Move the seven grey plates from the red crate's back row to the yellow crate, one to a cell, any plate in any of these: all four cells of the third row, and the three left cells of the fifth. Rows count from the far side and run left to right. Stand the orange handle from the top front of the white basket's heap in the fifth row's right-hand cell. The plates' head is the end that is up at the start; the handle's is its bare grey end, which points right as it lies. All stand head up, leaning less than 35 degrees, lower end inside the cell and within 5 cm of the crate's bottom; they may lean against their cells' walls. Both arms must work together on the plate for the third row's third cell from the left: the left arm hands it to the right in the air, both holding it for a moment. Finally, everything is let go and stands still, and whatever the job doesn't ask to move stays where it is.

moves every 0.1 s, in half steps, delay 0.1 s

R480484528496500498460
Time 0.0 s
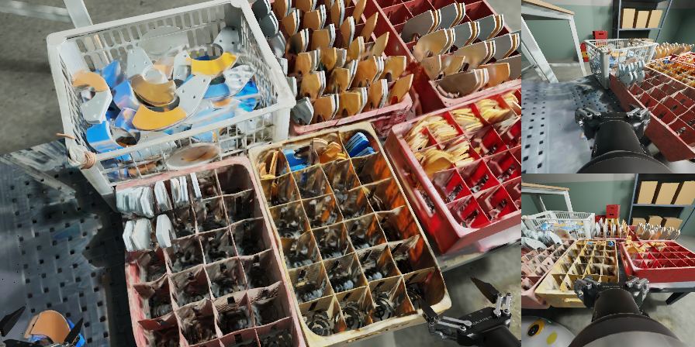C561 R582702306473557577594497535104e586660163 L415704301514560579598501481104e439665153

R461468557490500497460
R429444584492496495460e778380604
R413456579485492493460e794344678
R389464575481494492460e754344752
R373468576479494490468e698350812
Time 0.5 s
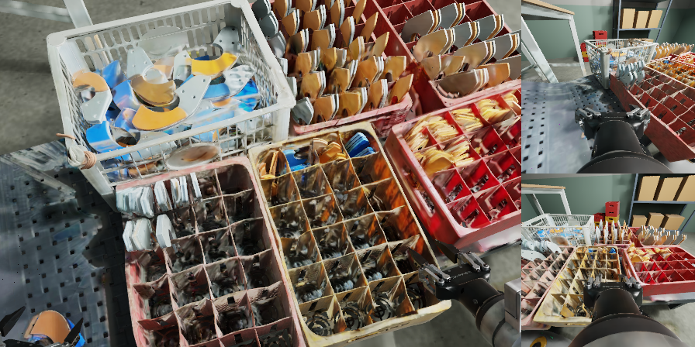C561 R566690326474564572594500534028e624637195 L415704301514560579598501481104e439665153

R358474564479494488484e631348846
R363480553479498484494e525524797
R356498538477502482500e443642770
R317502533479500490500e375790740
R277504525480498500500e327886716
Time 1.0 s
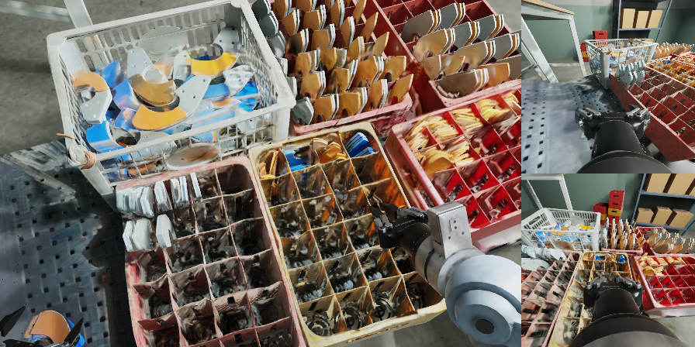C561 R550684337481571567594492534017e637613249 L415704301514560579598501481104e439665153

R249500525479500508500e299884718
R235500520477502514500e290808725
R242500516477504516500e282714704
R282506516481506512500e298602657
R346512521488506505500
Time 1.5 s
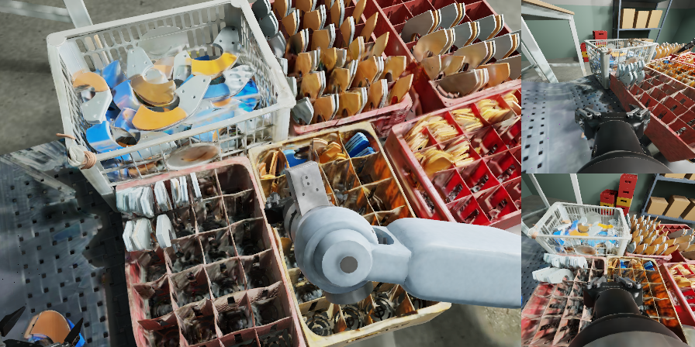C561 R499685341479579557594500535017e606633294 L415704301514560579598501481104e439665153

R383516528494506496500
R382522522496504496500e370452567
R412520517498504496500e402462544
R441514515
R471508510
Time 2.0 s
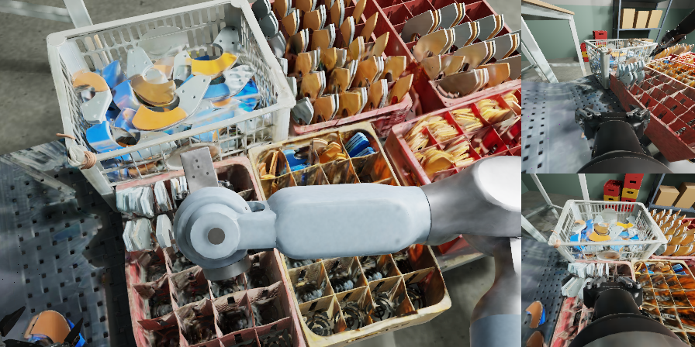C561 R474689345483582555595499532017e577628311 L415704301514560579598501481104e439665153

R492504503e490490505
Re500488504
hold
hold
hold
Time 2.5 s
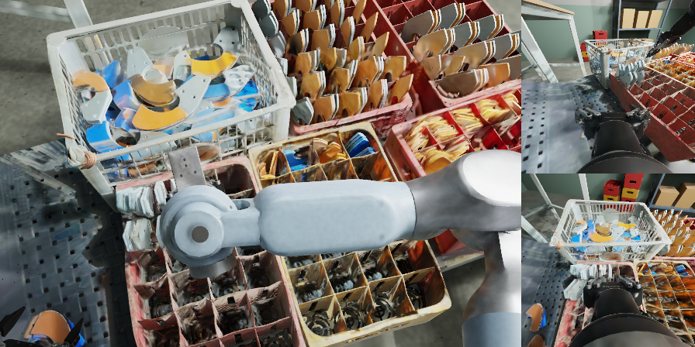C561 R472689345482582555595499532017e574626312 L415704301514560579598501481104e439665153

hold
R499516508498500502500
R501528514
R506536519e506470504
R503538516500500502500e503456506
R502532528
R499538530
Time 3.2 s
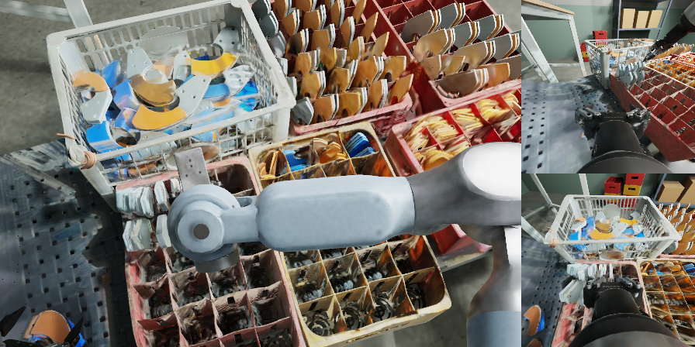C561 R472698350481582554595501532017e574622313 L415704301514560579598501481104e439665153

R496534524e483474507
R497530516e483462509
R500510518
R501506508
R500502502500500500483
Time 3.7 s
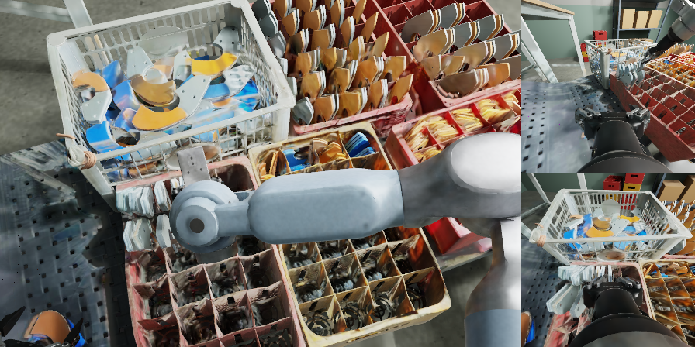C561 R471703353481582554595501532017e572619313 L415704301514560579598501481104e439665153

R498500500500500500483e494474503
R500500500500500500491e494474503
R500500500500498498491
R500500500500500500491
hold
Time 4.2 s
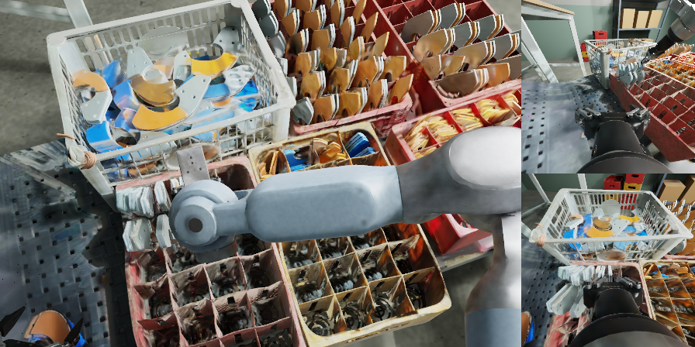C561 R471703353481582554595501532010e572615314 L415704301514560579598501481104e439665153

hold
R502464500
R502428500
R498384500 Le471472486
R496364502e508410495 Le461464483
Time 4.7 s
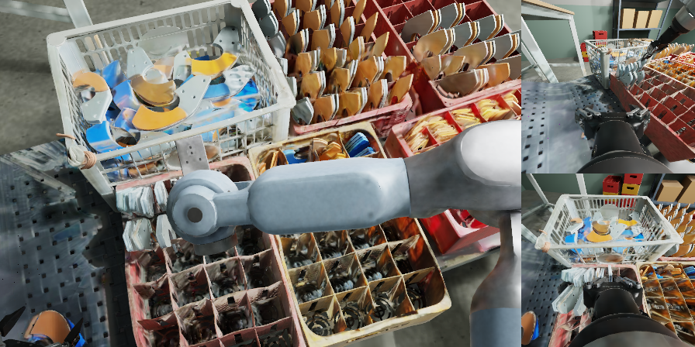C561 R472691353482583553595500531010e574609313 L414703301514559579598501482104e437664153

R500356502e513402489 L502506496
R508356505504496500491
R558408503502486500491 L507484533496498500460e435494515
R606458503504476500491 L513472561490498501460e356474536
R635496497502474500491e661492427 L527454589488502503460
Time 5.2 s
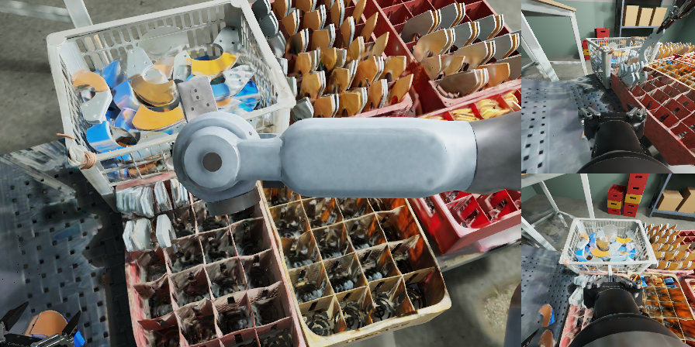C561 R484665355477582552592500540010e589595305 L415701307513563577599500484074e420657158

R627506489500472500491e650494410 L530454595486502503460
R633508491500472498491 L544464594478498504460e248348683
R633508493500472498491 L554464597475494506468e300372724
R631508493500474500491e597448376 L572464592475490506484e341342765
R631510493498476500491e563392371 L581466587477484506494e391230812
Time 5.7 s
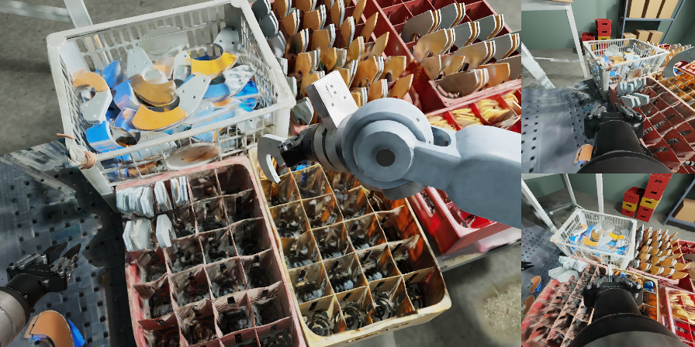C561 R517668353463582544577501564010e623594280 L426689331511571570599497488019e377627196

R645502498502474498491e549410374 L587476568477478508500e478162833
R652502505502476498491e548466386 L588488552475472512500e561198820
R650506505500476498491 L601502545477468512500e617282795
R644504506500478500491 L617508542479472508500e641376751
R630502507500480502491 L616528528486480505500
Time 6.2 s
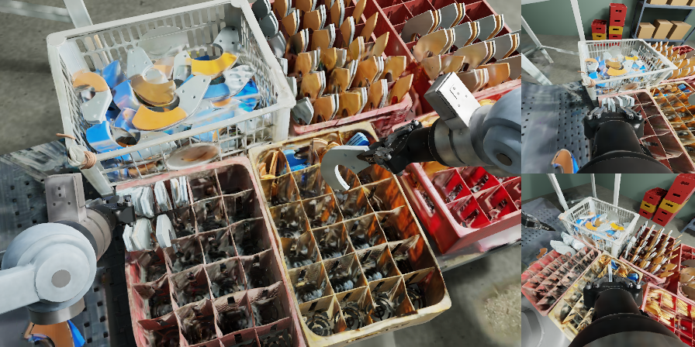C561 R553670352454582533557499582010e635585256 L450684346496580560600498509018e379582256

R620500508502480502491e511502461 L598540524490480503500
R582498509502488500491e502484480 L574550506490486503500e577540607
R553498509500496498491 L552542500492488503500e548556574
R528496502500494500491 L523536488492492501500
R528498504 L507522485494498501500
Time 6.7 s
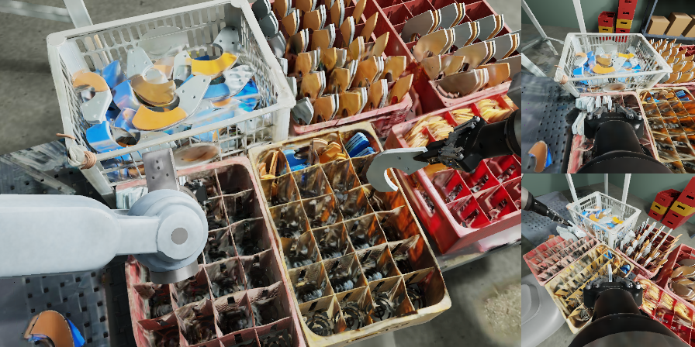C561 R572670353450582527547499588010e638586248 L467689351490582557598498519018e398582283

R516496503 L495518484494496503500
R504496502e496488500 L496518482494496503500e501518508
Re496486502 L496518482494498503500e499518508
R502496502 L496520482492498503500
R500496502 L497512488
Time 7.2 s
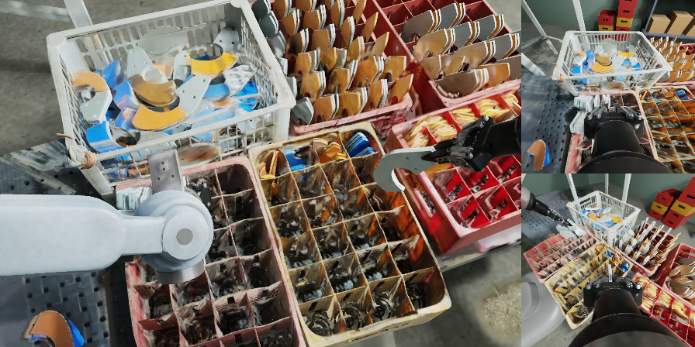C561 R574670353450582527547499588010e638586248 L467691350489583555598499520018e398584285

R500496502 L497506494
R500496502 L498504496
hold
hold
hold
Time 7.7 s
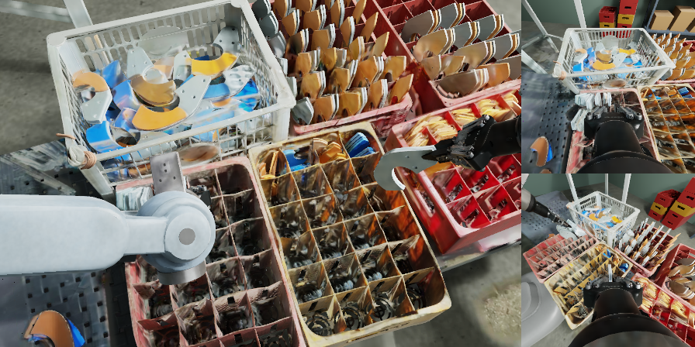C561 R574670353450582528547499588010e638586249 L467691349488583554598500521018e399585286

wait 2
R500518498500498500491 L497512506500502504500
R500536498 L495526512499504510500
R504554498 L491534515497504512500
R502558498 L491534515497504512500e516522519
R502558496 L491526517499502508500e505524512
R502558496 L495524512
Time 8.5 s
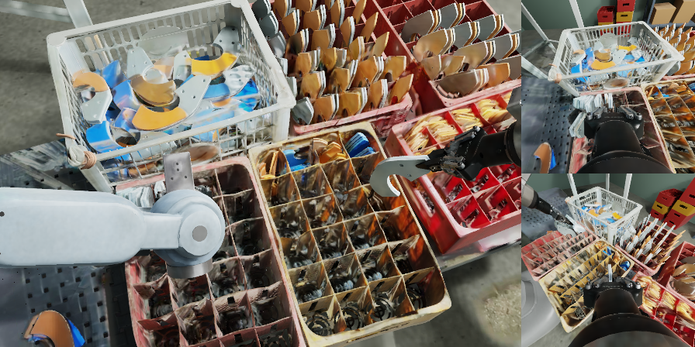C561 R574681353449582528546498589010e637587251 L465698353483583554598509517018e403588290

R502566498 L501514512
R502572498 L507512509
R500576496 L503514510
R500576498 L499518512
R500560498 L493520511
